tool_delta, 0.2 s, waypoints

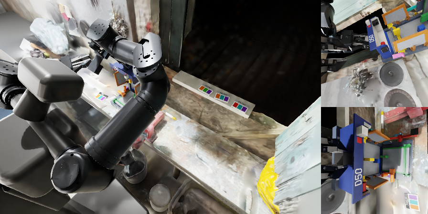R -170 532 718, 33 87 38, -76 0 65, 26. L -348 495 705, 94 -17 31, -35 -34 88, 18. Camera 824, 0 77 64, 100 0 0

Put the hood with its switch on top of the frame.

R501500501500499501513 L499501500501500500501
